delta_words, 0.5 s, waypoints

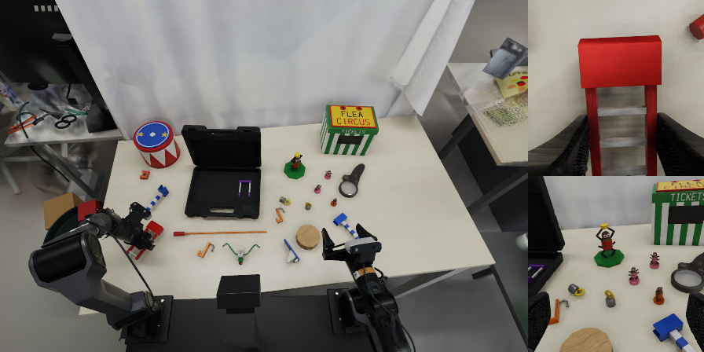R 228 763 301, -19 27 94, 98 10 17, 99. L -408 910 333, 10 98 14, 85 -1 -53, 48. Camera 950, 0 84 54, 100 0 0

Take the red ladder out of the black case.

R right 0 L left 2 down 15 away 1 tipnear 1 cw 1 close 11
